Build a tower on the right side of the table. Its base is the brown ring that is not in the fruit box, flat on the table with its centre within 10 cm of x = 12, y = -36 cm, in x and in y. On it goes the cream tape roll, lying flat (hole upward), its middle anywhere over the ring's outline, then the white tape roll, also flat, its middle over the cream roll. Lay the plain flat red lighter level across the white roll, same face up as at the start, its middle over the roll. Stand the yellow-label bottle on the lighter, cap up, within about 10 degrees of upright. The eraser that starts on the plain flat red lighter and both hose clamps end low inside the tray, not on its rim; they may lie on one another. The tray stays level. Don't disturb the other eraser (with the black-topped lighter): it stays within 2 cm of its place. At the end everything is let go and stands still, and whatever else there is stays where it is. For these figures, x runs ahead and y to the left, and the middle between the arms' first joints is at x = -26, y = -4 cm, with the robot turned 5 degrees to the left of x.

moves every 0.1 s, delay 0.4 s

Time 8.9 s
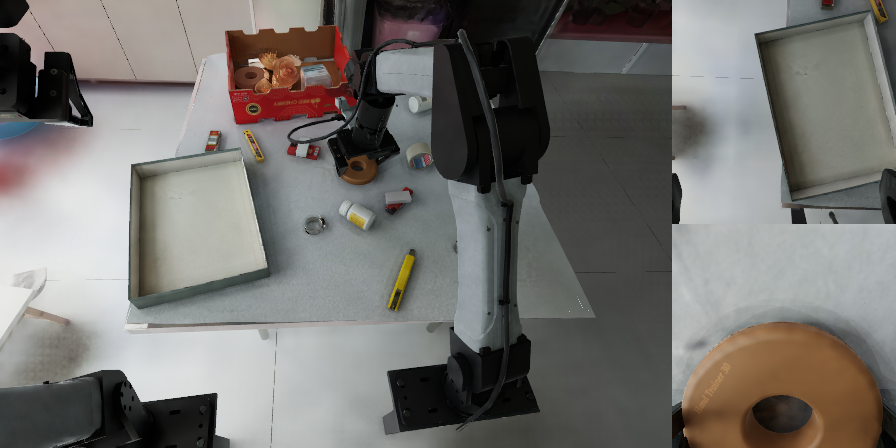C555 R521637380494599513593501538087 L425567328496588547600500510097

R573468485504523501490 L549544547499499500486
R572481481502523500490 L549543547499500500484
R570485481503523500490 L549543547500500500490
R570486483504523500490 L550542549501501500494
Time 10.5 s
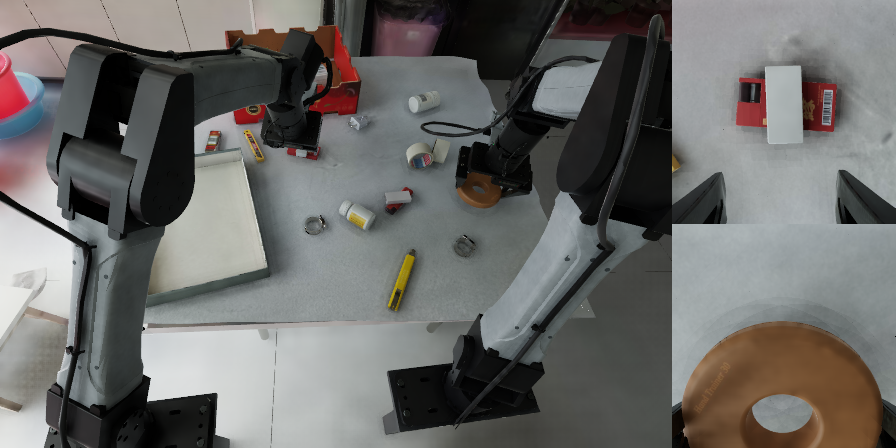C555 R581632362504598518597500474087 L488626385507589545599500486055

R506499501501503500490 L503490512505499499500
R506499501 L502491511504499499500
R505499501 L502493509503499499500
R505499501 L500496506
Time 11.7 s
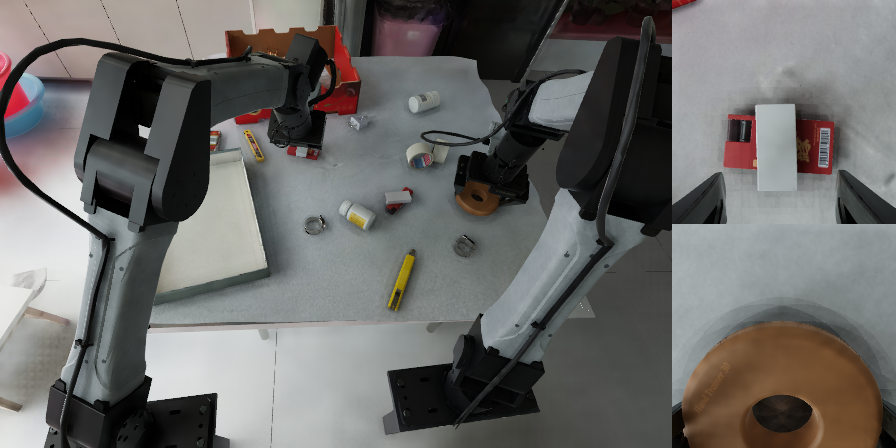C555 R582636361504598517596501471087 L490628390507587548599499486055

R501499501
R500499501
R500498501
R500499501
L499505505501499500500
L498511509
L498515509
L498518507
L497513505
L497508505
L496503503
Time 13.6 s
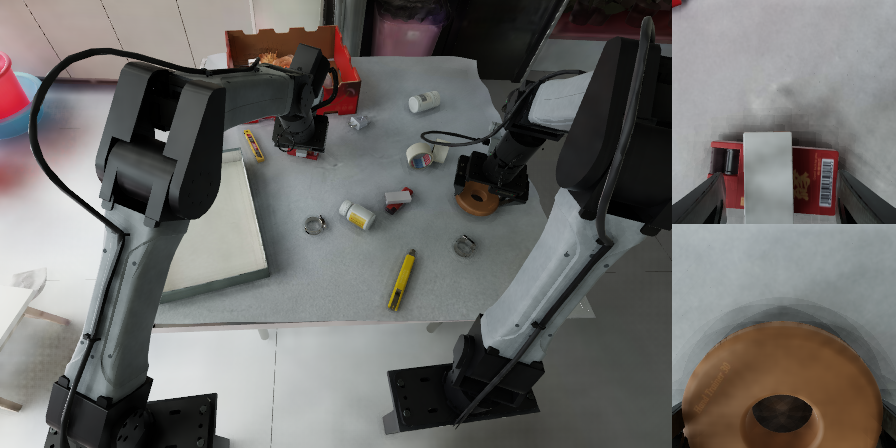C555 R582636361504598517596501471087 L492633394508586550599499487055

hold
hold
hold
hold
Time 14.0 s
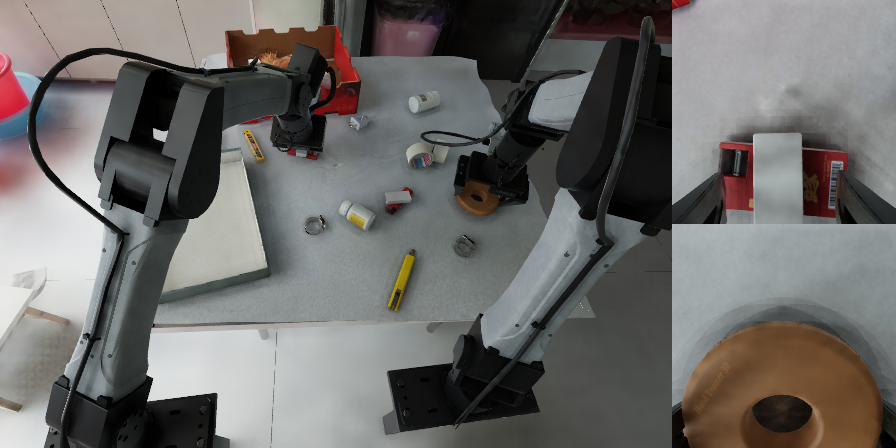C555 R582636362505598517596501471087 L490634394507587550599499488055

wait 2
R500501500
R500504500499500500490
R500504499
R500505499
R500505498499500500514 L500501499500500501460
R499505498499500500512 L500501499500500500460
R499504498499500500509 L500501499500500500479
R499505497 L500501499500500500491
R499505496 L500501499500500500491
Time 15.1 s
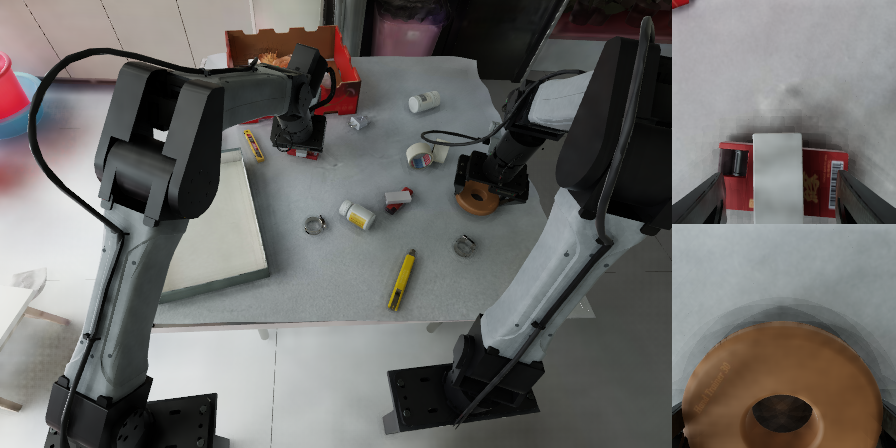C555 R583636362505598518596501471088 L490634394507587550599499487045

R499505496 L500501499500500500491
R498486498499497499500 L500486499501500500490
R497467501501494498500 L500471500502500500490
R488459509498479496491 L494456496502497499490
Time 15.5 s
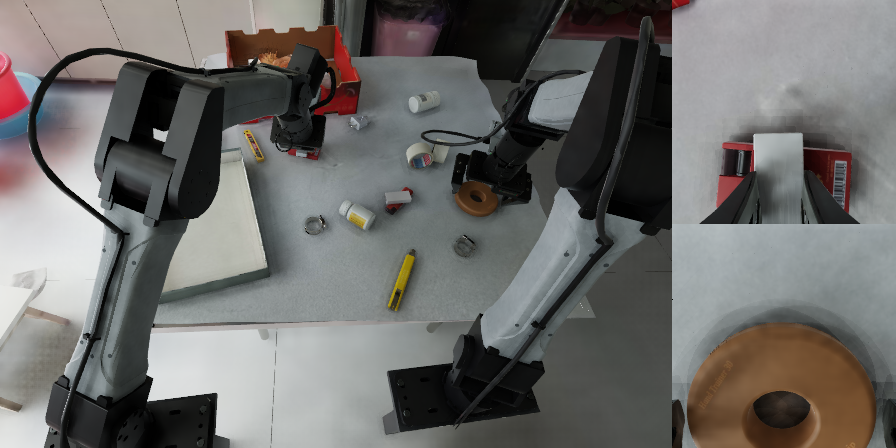C555 R583636363505598519596500471098 L490634394507587550599499487023

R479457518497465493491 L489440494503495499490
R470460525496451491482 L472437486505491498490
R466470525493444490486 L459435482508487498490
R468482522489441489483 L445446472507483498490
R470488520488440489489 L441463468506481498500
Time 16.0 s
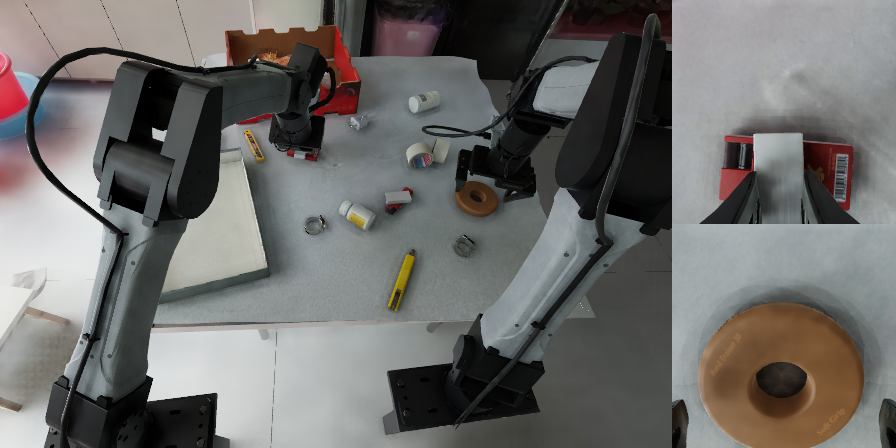C555 R582630362505599513598498479092 L489633391505589545599501488023

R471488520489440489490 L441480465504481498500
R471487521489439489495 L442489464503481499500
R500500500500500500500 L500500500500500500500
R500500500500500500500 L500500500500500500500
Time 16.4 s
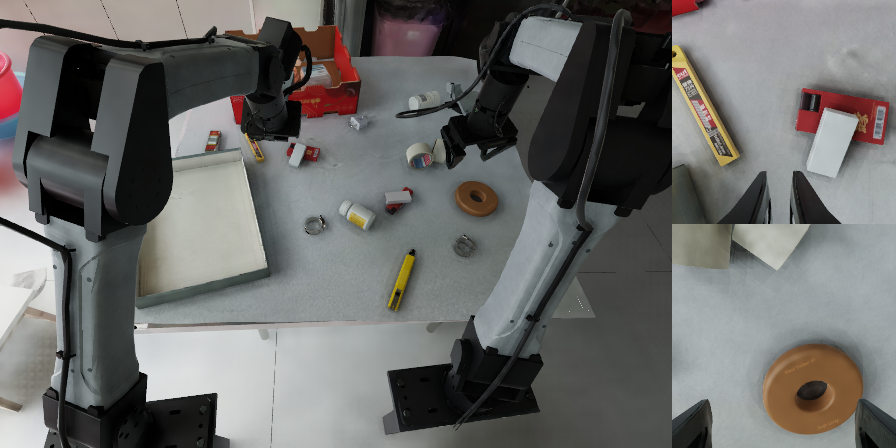C555 R571619372507599510594490532068 L476620384500588548600501499013

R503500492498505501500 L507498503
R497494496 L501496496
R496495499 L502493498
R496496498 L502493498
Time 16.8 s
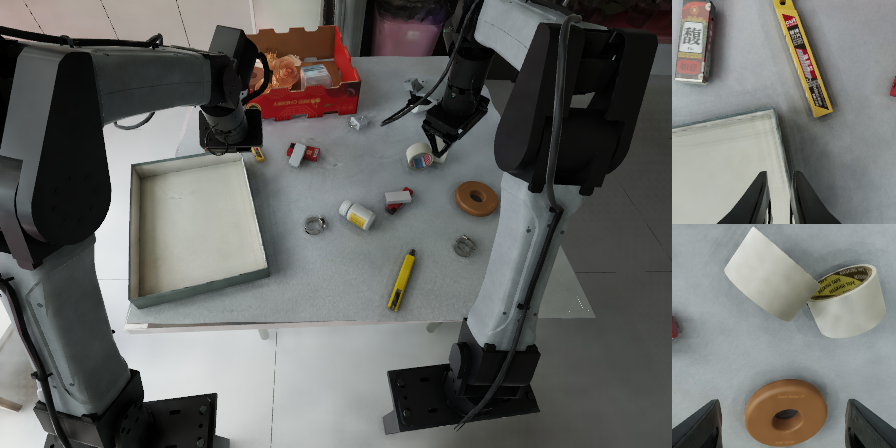C555 R564617378511599507573487567061 L461621377493588547599502512013

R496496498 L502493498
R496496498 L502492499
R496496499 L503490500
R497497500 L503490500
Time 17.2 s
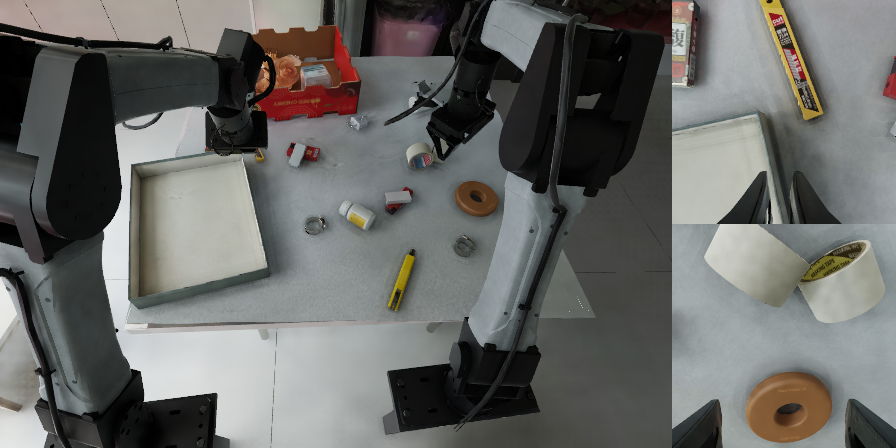C555 R566617377511599506576487564061 L462622377493589546599502511013

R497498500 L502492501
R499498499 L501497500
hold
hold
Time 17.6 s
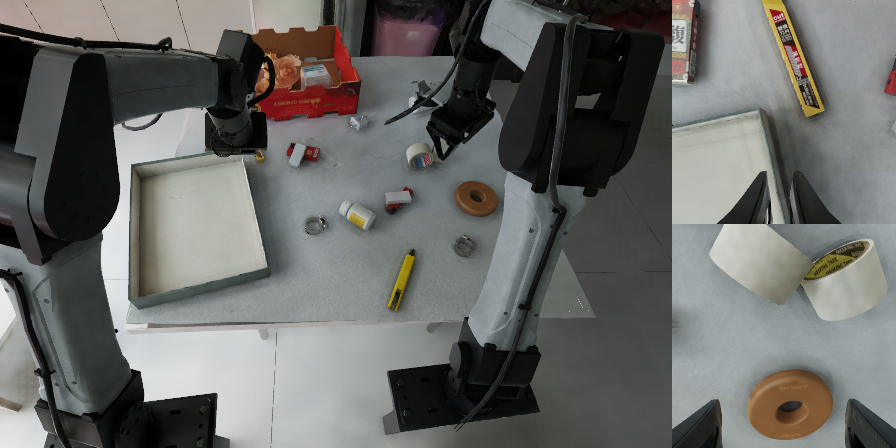C555 R565616377511599505575488565061 L462621376493588546599502511013

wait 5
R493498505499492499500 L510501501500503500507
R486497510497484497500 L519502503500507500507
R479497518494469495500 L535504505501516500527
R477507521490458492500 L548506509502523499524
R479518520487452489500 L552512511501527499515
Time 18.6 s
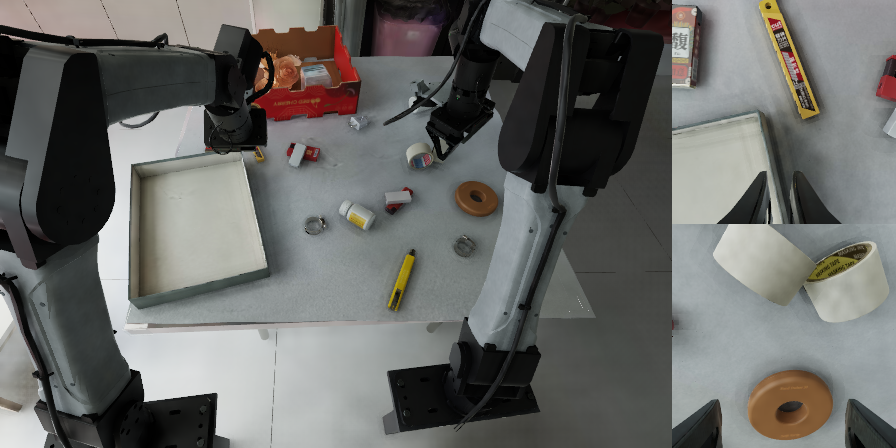C555 R565616376511599505574488566061 L462620377494588547599501511014

R483520519487450488500 L550519512500528500500
R488520518488455489500 L539524515499525500500
R492522517489460490500 L531524516500521500500
R499527512491470492500 L521521515500514500500
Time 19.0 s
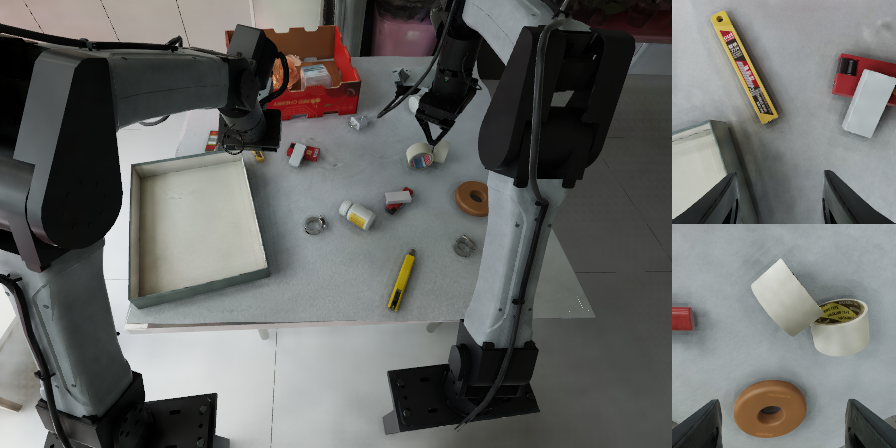C555 R557611382513599506551488585061 L472619377502586550600500497043

R504531506492478493500 L515519513500509500500
R507527502494487494500 L511512511500506500500
R507525498493493495500 L510508509501504500500
R506520496494496496500 L508504508
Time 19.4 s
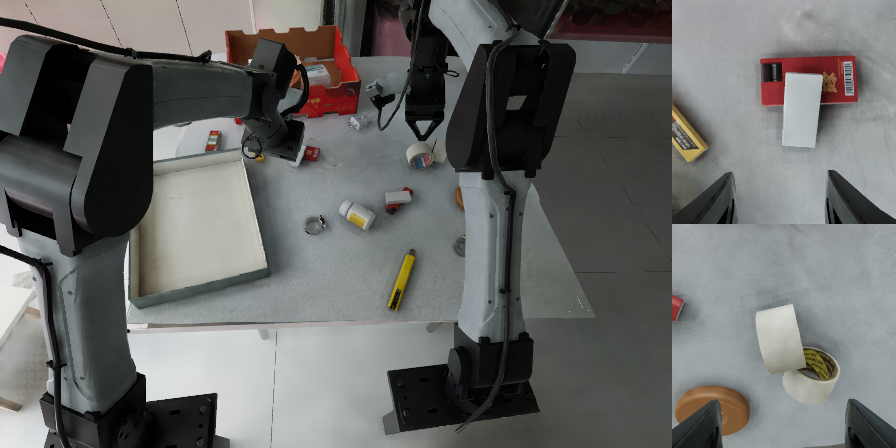C555 R550613388518598505508494599061 L482626380513587548597499474045

R505519497495498497500 L507504507
R505519497495499497500 L507505506
R504519497495500497500 L507505506
R504517498496500498500 L506505505
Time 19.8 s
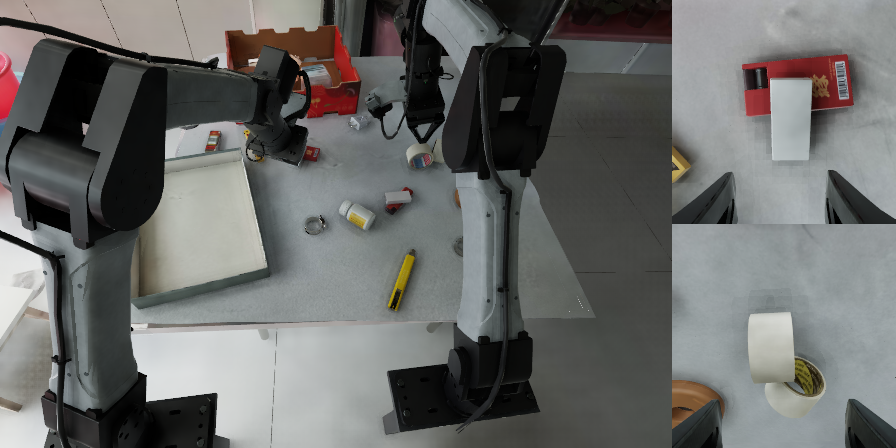C555 R550616389520598505494496600061 L484628381516587548595500470045

R503515498497500498500 L504504503
R502509499 L502501502
R501502499 L501499502
hold
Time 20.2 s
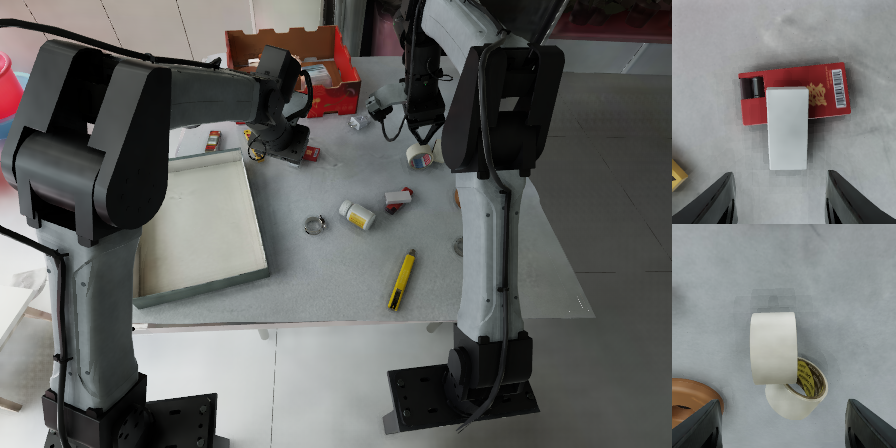C555 R551618389522598504492498600061 L485629382516586548595500469045

hold
hold
hold
hold
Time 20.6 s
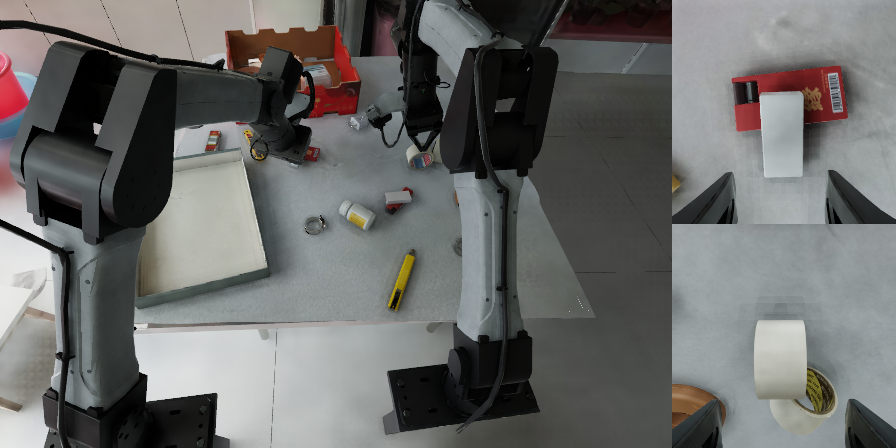C555 R552621388523597501492500600061 L485630383516586548595500468045

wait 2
R503507501 L501508502499499500500
R507516501 L502515504
R509519499 L503520505
R509515498499499500500 L502520504
R509507499 L501513504
R508502500 L500506504
R506498500 L500501503
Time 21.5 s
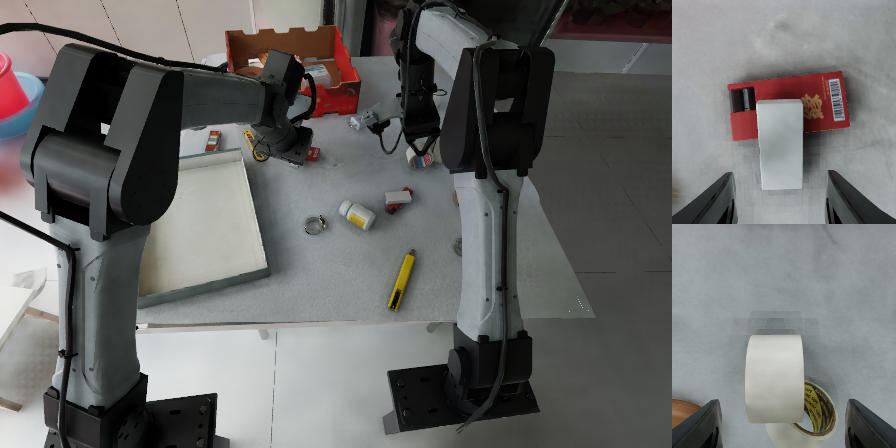C555 R552626389523597502492500600061 L486632384517586548595500468045

R505495501 L500499503
R505493501
R505493502
R505493502
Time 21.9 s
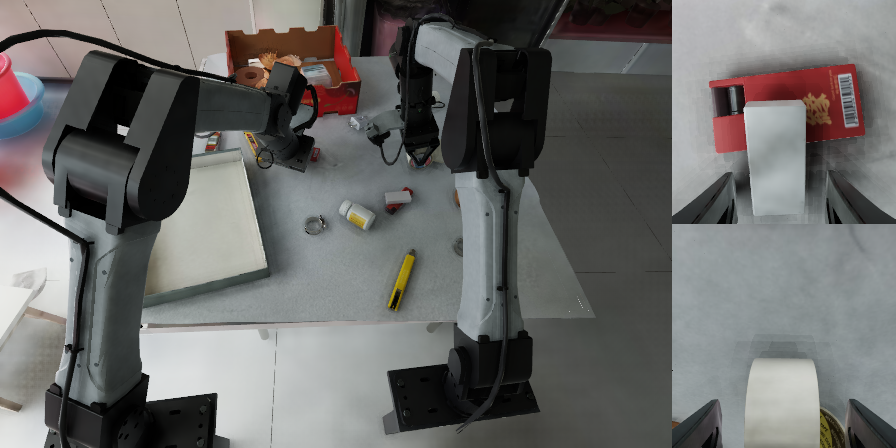C555 R553631388523597500491502600061 L487637385516587547595500468045

R505493502
R504493502
R502493501
R500493501
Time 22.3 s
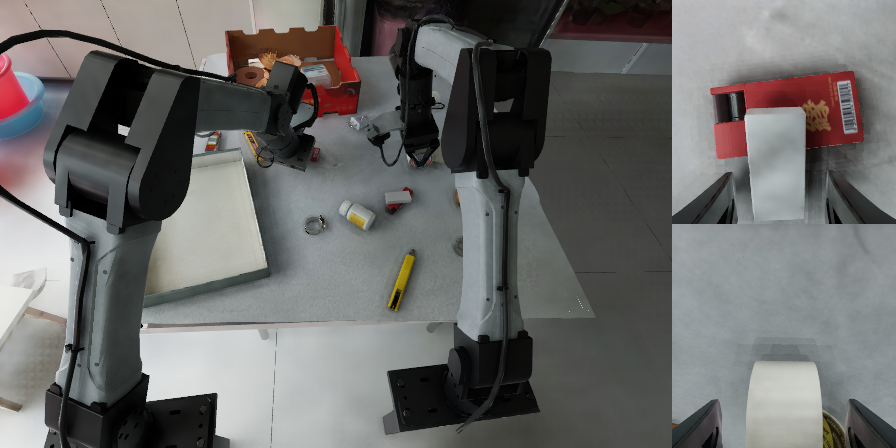C555 R553631388523597500490502600061 L487637386516587547595500468045

R499493501
R500494501
R499494501
R499496501
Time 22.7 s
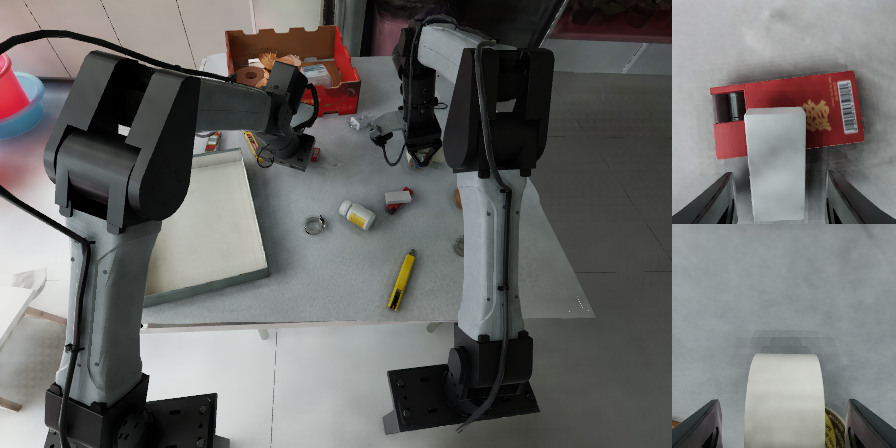C555 R554631388523597500491502600061 L487637386516587547595500468045

hold
hold
hold
R500500500500500500460 L499500500499500500468
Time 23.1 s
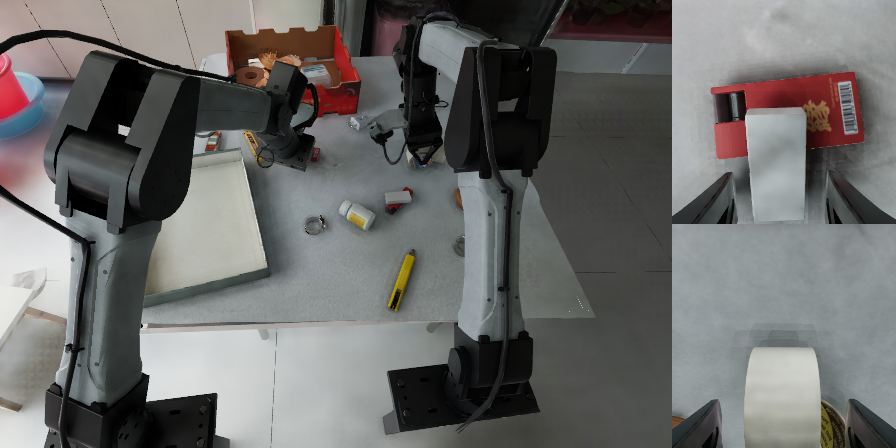C555 R554630388523597501491501600061 L487637386516587547595499468045

R500500500500500500460 L499500500499500500468
R500500500500500500480 L499500499499500500484
R500500500500500500491 L498501498499500501491
R500500500500500500491 L498501498499500501491
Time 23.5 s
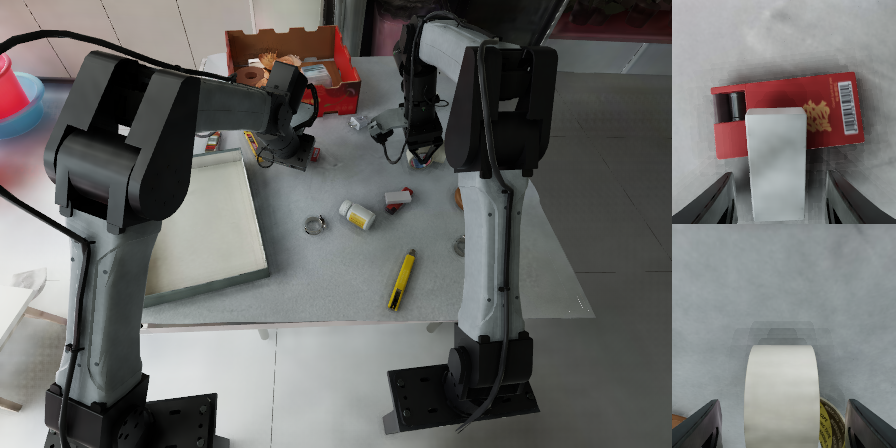C555 R554630388523597501491501600050 L487637386516587547595499468037

R500500500500500500491 L499501499499500500491
R499492502501500500490 L499483500
R499483505502500500490 L499464501501499500490
R495473505503500501490 L487448496500496500490
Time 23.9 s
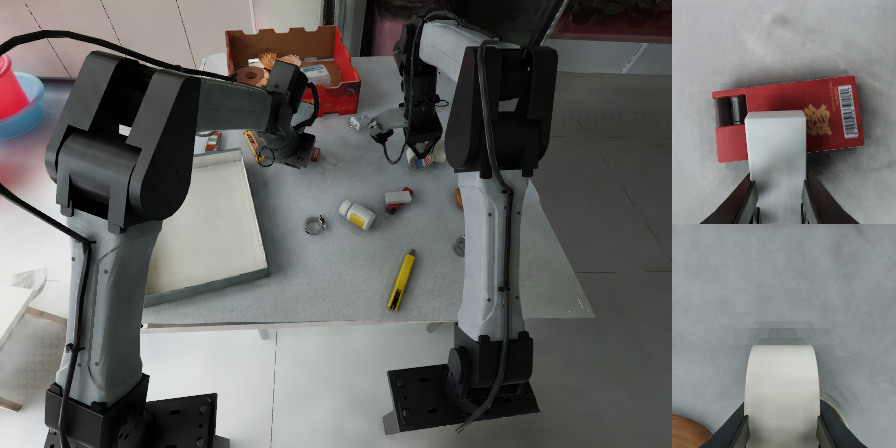C555 R554630388523597501491501600029 L487637386516587547595499468023

R490468503504500501490 L474436491498494500490
R482478495 L453440480494490500490
R475485490501501500490 L436448477494487500490
R475499489 L426467471492485501490
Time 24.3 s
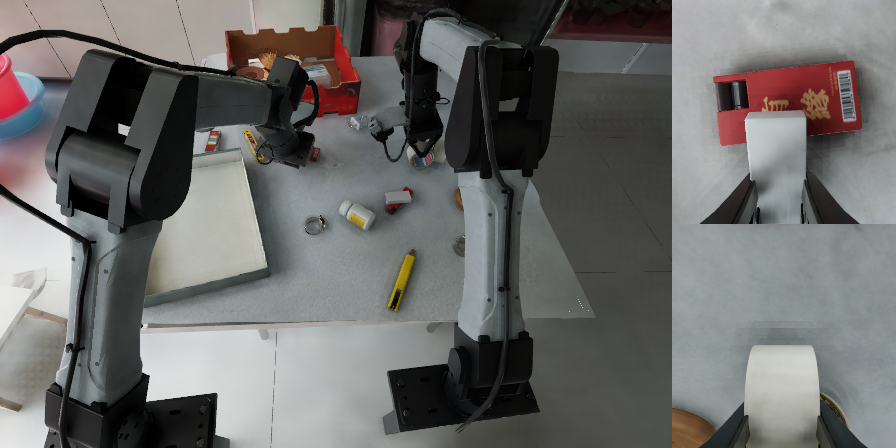C555 R554627388523597501491501600029 L486635384514590542595499469023

R479513490 L427483465489486501490
R490522492 L438504462488489501490
R495523495 L448516465490492501490
R497518496 L470529475492496500490
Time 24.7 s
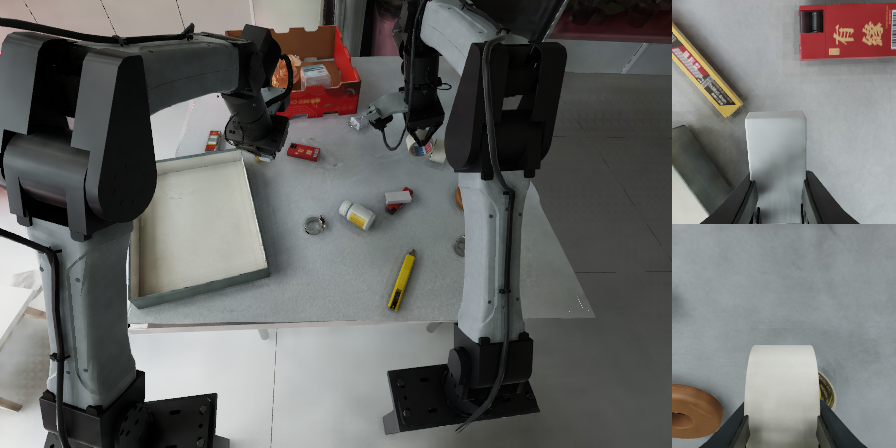C555 R550620388523597504490498600029 L470623376507595531598499479023

R497515496 L487535486495499500490
R496509497 L498529495
R496505497 L500530494
R496503498 L500523491497502500490
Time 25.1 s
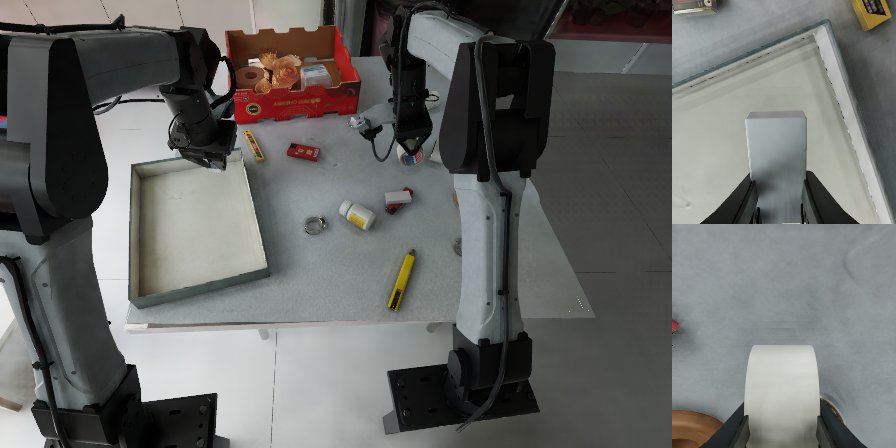C555 R547626386523597502491500600029 L449626366501598518600500495023

R496503498 L500515491
R496503498 L501509491
R496502498 L501507492
R497501499 L500506493
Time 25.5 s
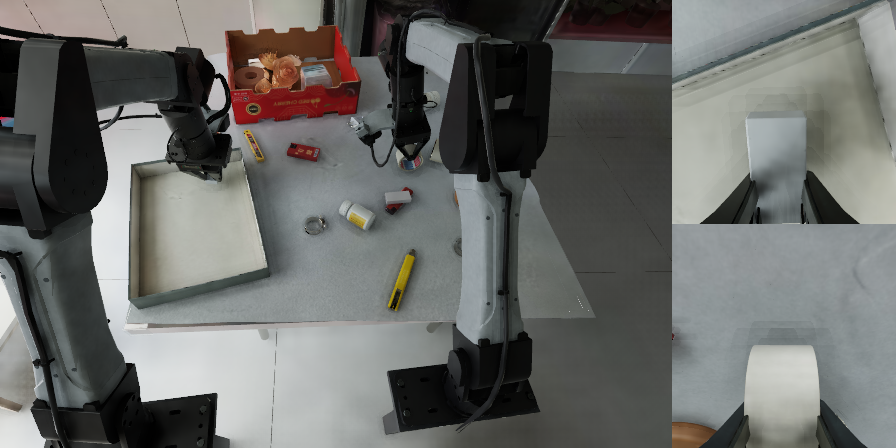C555 R548628385523597502491500600029 L447633367501598517600500496023

L500507492
L500505494
L501501496
hold
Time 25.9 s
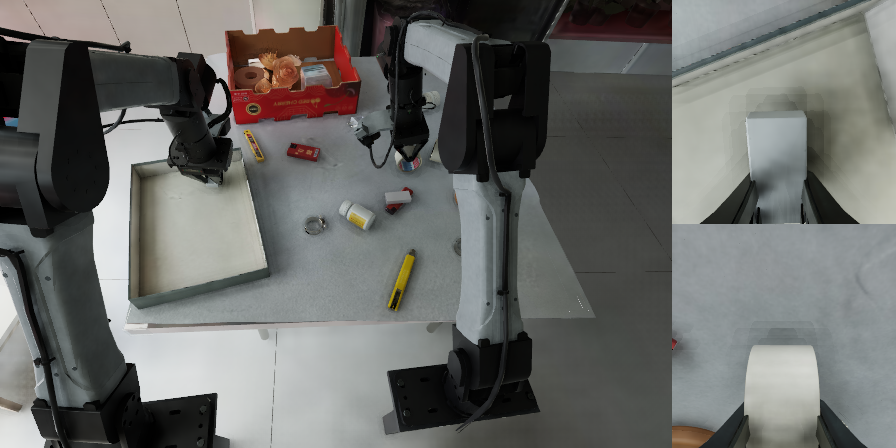C555 R547629385523597502492500600029 L447634366501599517600500496023

L501498500
L500498501
L500498501
L501498501
